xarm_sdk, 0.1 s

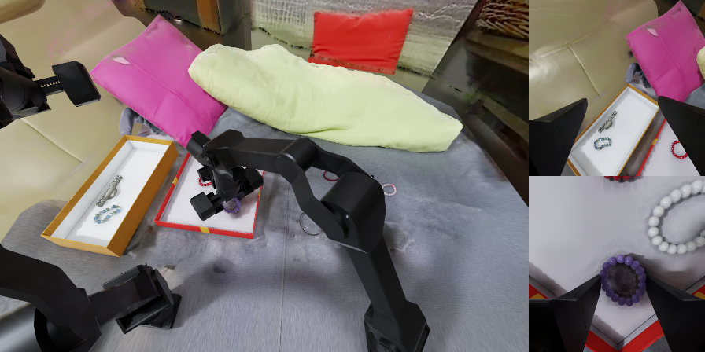R 272 137 24, 10 9 -99, 69 -73 0, 48. L 266 440 329, 63 49 -60, 62 -79 0, 86. Camera -45 4 570, 61 7 -79, 11 -99 0
right.set_servo_cartesian([272.0, 137.0, 23.8, 180.0, -7.8, 43.4])
right.set_gripper_position(471)
left.set_servo_cartesian([265.7, 440.1, 329.0, 179.6, -53.4, 38.4])
left.set_gripper_position(845)

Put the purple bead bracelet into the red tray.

right.set_servo_cartesian([271.5, 136.9, 19.8, 179.8, -7.6, 43.4])
right.set_gripper_position(717)
left.set_servo_cartesian([265.7, 440.1, 329.2, 179.6, -53.4, 38.4])
left.set_gripper_position(847)
